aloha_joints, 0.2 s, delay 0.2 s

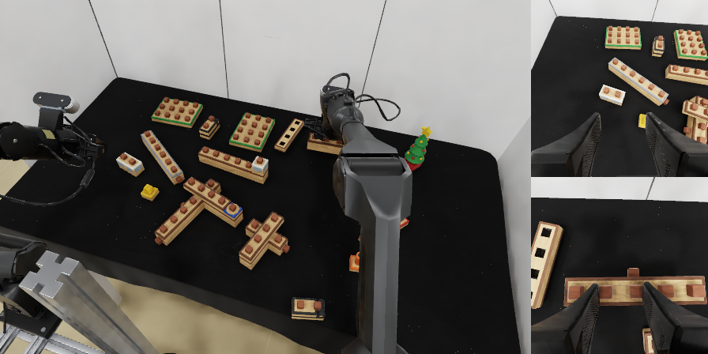R joints 21 139 -114 -14 43 24, 559 -143 81, 48 2 -88, 6 -100 2, 45. L joints 5 52 -25 -8 23 7, 252 324 190, 68 3 -73, 9 -100 4, 48. Camera -133 -193 736, 60 20 -77, 32 -95 0
[0.091, 0.905, -0.437, -0.142, 0.395, 0.117, 0.48, 0.367, 2.418, -1.987, -0.248, 0.750, 0.411, 0.45]

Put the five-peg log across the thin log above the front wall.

[-0.077, 1.072, -0.289, -0.257, 0.068, 0.161, 0.48, 0.463, 2.314, -1.958, -0.254, 0.864, 0.526, 0.00]
